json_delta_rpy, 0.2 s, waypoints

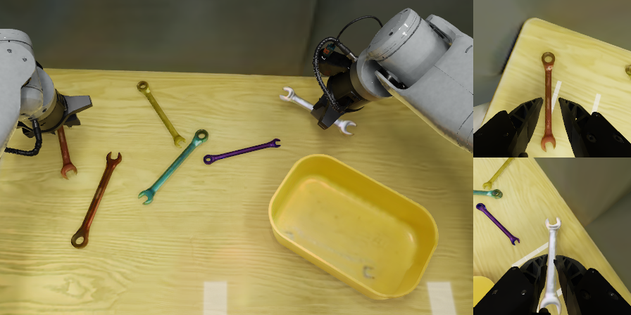R 584 -132 43, 24 36 -90, 83 -56 0, 15. L 557 332 26, 25 7 -97, 30 -96 1, 27. Camera 105 19 805, 45 0 -89, -1 -100 0

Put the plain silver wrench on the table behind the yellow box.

{"right": {"position": {"x": -1.9, "y": -0.3, "z": -22.3}, "rotation": {"roll": -0.1, "pitch": 0.3, "yaw": -0.2}, "grip": 0.00}, "left": {"position": {"x": -0.1, "y": 3.3, "z": -8.0}, "rotation": {"roll": 0.4, "pitch": 0.1, "yaw": 0.1}}}
